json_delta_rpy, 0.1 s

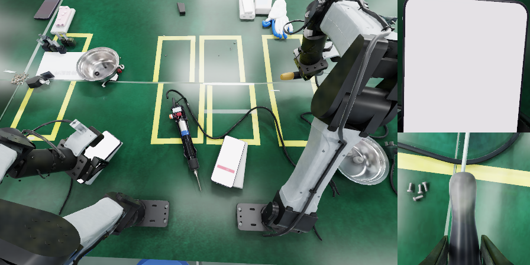R 471 -360 78, 6 -41 -91, -99 -16 1, 28. L 155 334 61, 29 -19 -94, -54 -84 1, 73. Camera 53 4 559, 36 3 -93, 3 -100 -2

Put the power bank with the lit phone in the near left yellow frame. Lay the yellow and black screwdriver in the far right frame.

{"right": {"position": {"x": 0.1, "y": -0.4, "z": 0.1}, "grip": 0.00}, "left": {"position": {"x": 0.4, "y": 0.0, "z": 0.3}, "grip": 0.33}}
